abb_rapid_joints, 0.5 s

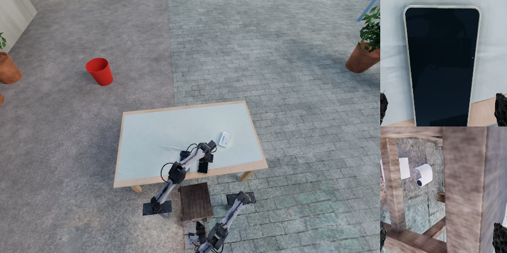R joints 133 186 124 -63 46 53, -138 21 258, 81 19 -56, 57 -2 82, 93. L joints -52 138 128 -76 -1 -37, 305 -69 585, 7 -5 -100, -26 -96 4, 94. Camera -199 92 1910, 53 -5 -85, -10 -99 0
T_ROB_R: MoveAbsJ [132.6,186.5,124.3,-63.2,46.5,53.0], vmax, fine, tool0;
T_ROB_R: g_MoveTo 93.3;
T_ROB_L: MoveAbsJ [-51.9,137.5,128.1,-75.6,-1.1,-37.1], vmax, fine, tool0;
T_ROB_L: g_MoveTo 93.9;

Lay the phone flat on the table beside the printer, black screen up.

T_ROB_R: MoveAbsJ [132.6,189.2,123.6,-64.8,49.8,52.8], vmax, fine, tool0;
T_ROB_R: g_MoveTo 93.7;
T_ROB_L: MoveAbsJ [-52.4,138.6,127.8,-76.3,-2.6,-37.8], vmax, fine, tool0;
T_ROB_L: g_MoveTo 94.0;
